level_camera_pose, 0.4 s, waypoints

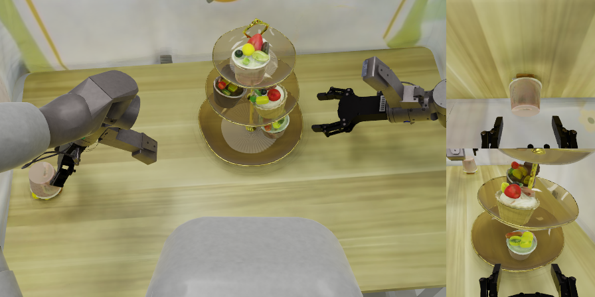R 202 939 664, -87 44 23, 21 -8 97, 70. L -325 947 544, -54 84 1, 3 4 -100, 69. Camera 1047, 0 85 52, 100 0 0
R551735416413544523521492597070 L419737386446584501503504400069

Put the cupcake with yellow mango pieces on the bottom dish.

R550735416413544523521492597070 L408751386449586500504502400070
